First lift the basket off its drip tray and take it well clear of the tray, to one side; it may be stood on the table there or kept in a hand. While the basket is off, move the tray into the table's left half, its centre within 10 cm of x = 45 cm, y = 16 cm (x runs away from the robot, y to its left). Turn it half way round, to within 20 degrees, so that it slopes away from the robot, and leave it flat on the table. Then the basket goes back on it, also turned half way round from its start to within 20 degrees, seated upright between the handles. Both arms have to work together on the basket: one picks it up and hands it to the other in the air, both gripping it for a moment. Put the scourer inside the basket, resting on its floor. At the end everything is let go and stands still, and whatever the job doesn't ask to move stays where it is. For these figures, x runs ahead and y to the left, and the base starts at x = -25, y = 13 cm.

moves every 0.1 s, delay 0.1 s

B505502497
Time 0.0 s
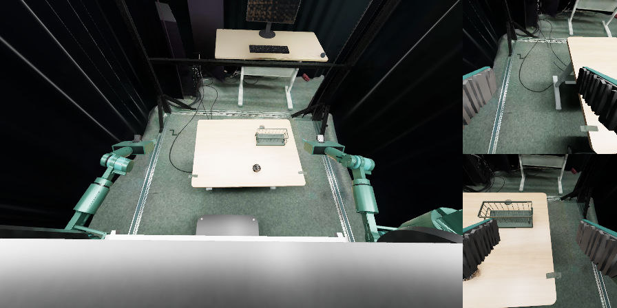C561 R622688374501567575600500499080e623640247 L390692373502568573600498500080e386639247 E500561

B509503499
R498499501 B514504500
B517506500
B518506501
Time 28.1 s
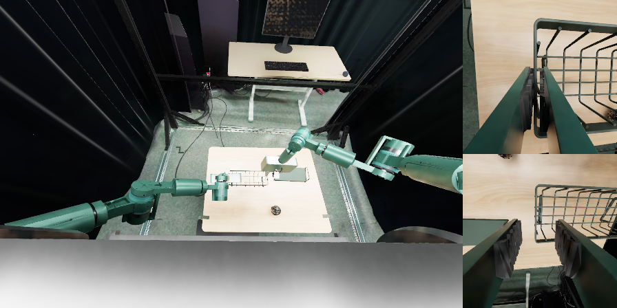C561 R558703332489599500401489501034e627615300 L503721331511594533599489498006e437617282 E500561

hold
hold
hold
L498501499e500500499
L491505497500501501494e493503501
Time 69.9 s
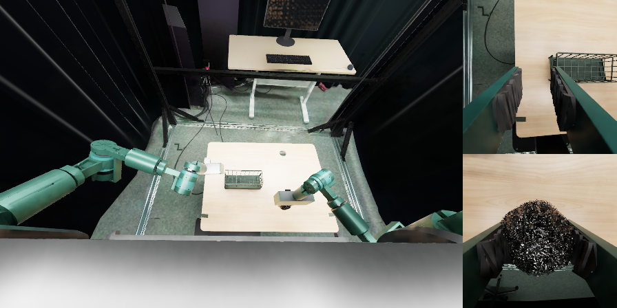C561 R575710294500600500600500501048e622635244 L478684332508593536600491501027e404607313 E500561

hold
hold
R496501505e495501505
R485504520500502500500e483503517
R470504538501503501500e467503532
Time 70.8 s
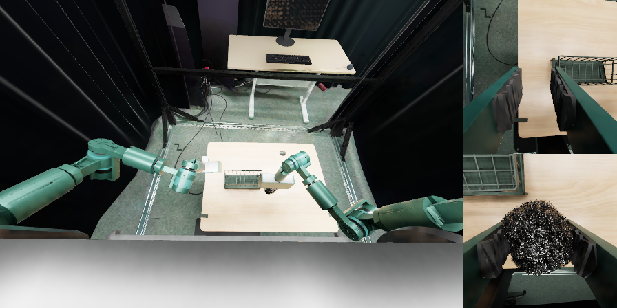C561 R551710321499600501600501497048e598633266 L478684332508593536600491501027e402606314 E500561

R442476543502497501500e451476543
R454478531502497501500e462478532
R472485518e477485519
R489493507e491494508
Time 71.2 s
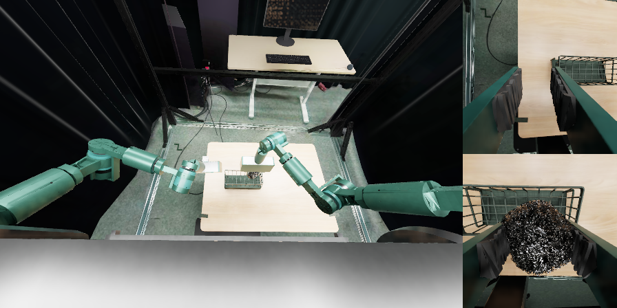C561 R532701336497600504600503501048e582626281 L478684332508593536600491501027e402606314 E500561

R498499501
hold
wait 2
R500507499499499499500
R500513499
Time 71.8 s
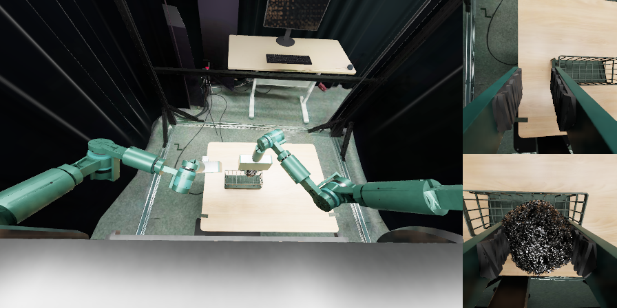C561 R532702335498600503600502501048e580625282 L478684332508593536600491501027e402606314 E500561

R500513501500501499500
R500514500
R499512500499500500500e502498508
R500512500e503497510
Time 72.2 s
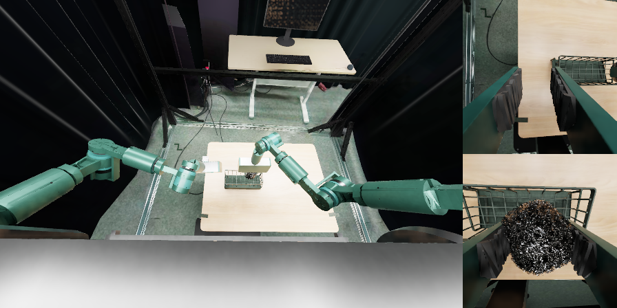C561 R532708334499600501600501501048e580624283 L478684332508593536600491501027e402606314 E500561

R500512501499501499500
R500513500
R500514499
R500512500499501499500
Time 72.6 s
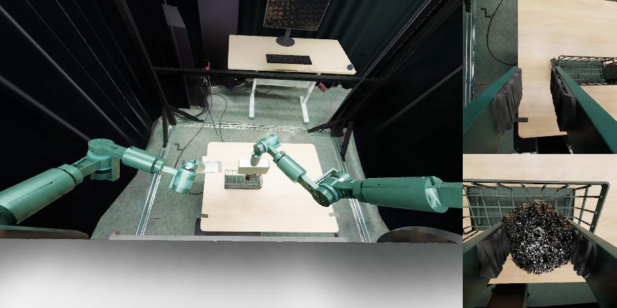C561 R532714335500600501600500500048e579623286 L478684332508593536600491501027e402606314 E500561

R499511500
R499511500
R500510501e503498506
R500509500e504498507
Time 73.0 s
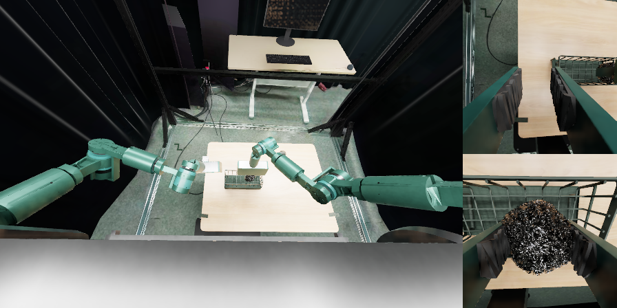C561 R532719334501600499600499499048e578621287 L478684332508593536600491501027e402606314 E500561

R499507501
R499507500
R500507500
R500506501
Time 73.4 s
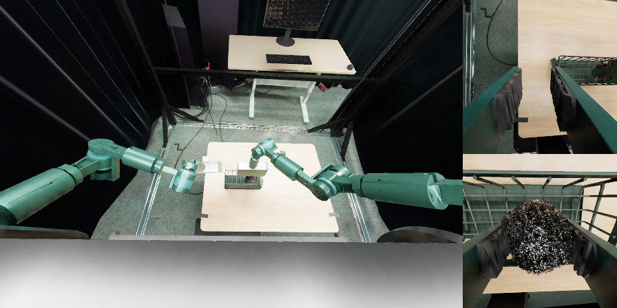C561 R532722334501600500600499499048e578620290 L478684332508593536600491501027e402606314 E500561

R499505501
R499505501
R500505500
R500503500
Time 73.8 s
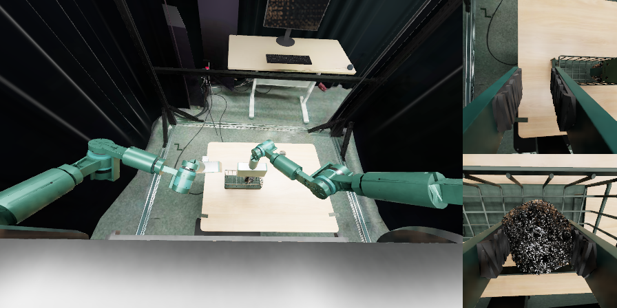C561 R532724335501600500600499499048e577619290 L478684332508593536600491501027e402606314 E500561

R499503500
R499504500
R500504500e503498506
R500504501e503498506
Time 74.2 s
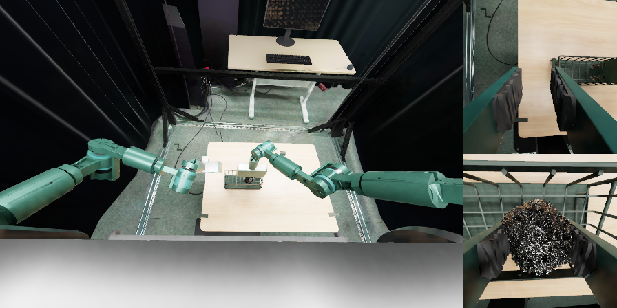C561 R532725334501600499600499499048e576618291 L478684332508593536600491501027e402606314 E500561

R499504501
R499504500
R499504500
R500504501
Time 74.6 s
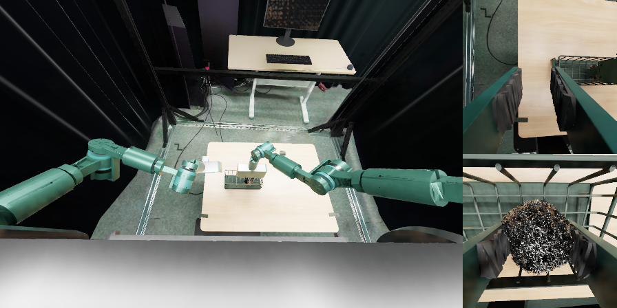C561 R532727334501600500600499499048e576617293 L478684332508593536600491501027e402606314 E500561

R500503501
hold
hold
hold
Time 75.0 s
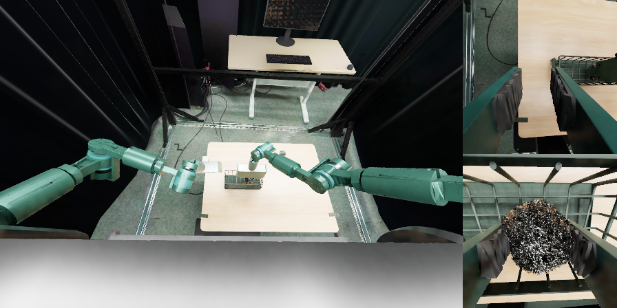C561 R532728335501600500600499499048e575616294 L478684332508593536600491501027e402606314 E500561

hold
R500501500500499500520
R500501500500499500520
R500500500500500500512
hold
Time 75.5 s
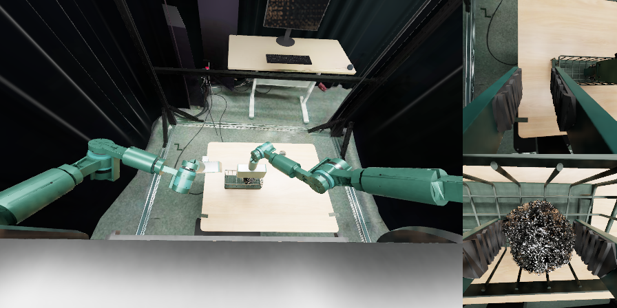C561 R532728335501600500600499499067e575616293 L478684332508593536600491501027e402606314 E500561

hold
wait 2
R500486500
R499470500
R501460498
